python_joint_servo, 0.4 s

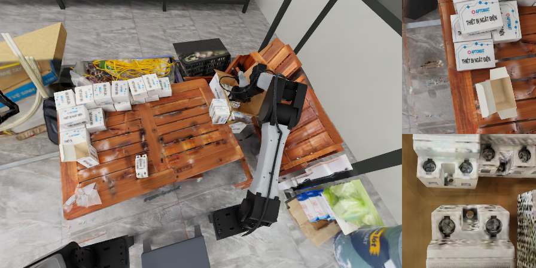R joints -24 157 121 -38 -25 -14, 534 -396 -99, 39 28 -88, -6 -94 -33, 31. L joints 14 77 99 -84 7 12, 276 277 306, 48 -1 -88, 0 -100 1, 98. Camera 47 -5 583, 40 -24 -88, -24 -96 15
right.servo_j([-0.426, 2.739, 2.106, -0.671, -0.434, -0.242])
right.gripper.move(0.031)
left.servo_j([0.241, 1.344, 1.722, -1.459, 0.118, 0.208])
left.gripper.move(0.098)

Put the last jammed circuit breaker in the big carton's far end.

right.servo_j([-0.422, 2.743, 2.117, -0.680, -0.452, -0.243])
right.gripper.move(0.046)
